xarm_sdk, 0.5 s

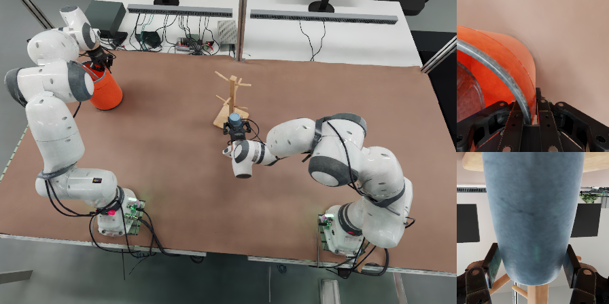R 468 6 107, 97 18 -18, -18 98 0, 62. L 679 727 154, -3 2 -100, 80 -59 -3, 8. Camera -160 -3 1097, 40 3 -92, 8 -100 1
right.set_servo_cartesian([468.4, 6.2, 107.2, -178.5, 79.9, -168.1])
right.set_gripper_position(631)
left.set_servo_cartesian([679.1, 726.6, 154.5, -178.0, -0.1, 53.6])
left.set_gripper_position(79)

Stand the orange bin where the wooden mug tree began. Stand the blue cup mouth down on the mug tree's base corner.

right.set_servo_cartesian([468.7, 4.9, 103.0, -180.3, 79.9, -170.0])
right.set_gripper_position(849)
left.set_servo_cartesian([677.3, 725.9, 152.6, -177.7, 0.2, 53.6])
left.set_gripper_position(491)
